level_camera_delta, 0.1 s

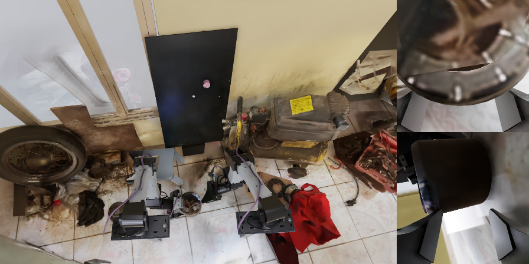R 52 1358 285, -90 38 -20, 35 92 18, 70. L -77 1387 262, 87 49 6, 5 4 -100, 87. Camera 1413, 1 89 46, 100 -1 0

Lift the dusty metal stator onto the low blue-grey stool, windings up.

R471485503502492511502 L515472496502502482500
